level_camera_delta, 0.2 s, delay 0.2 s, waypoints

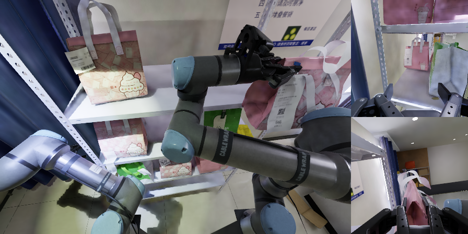R 315 175 363, 99 1 15, 15 14 -98, 34. L -631 891 520, 90 17 39, 40 -1 -92, 88. Camera 1140, 0 72 69, 100 -1 0

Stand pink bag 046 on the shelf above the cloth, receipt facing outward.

R469484582500500500466 L500500500500500500500
